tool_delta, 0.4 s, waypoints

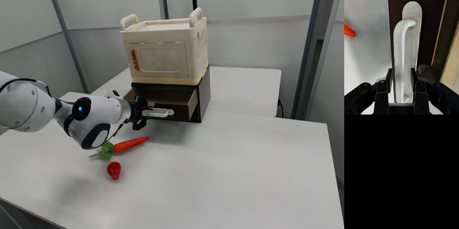R -162 503 793, 42 57 71, 18 -82 55, 35. Camera 667, -7 55 83, 99 13 0

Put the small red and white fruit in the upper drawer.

R499498502501500502505
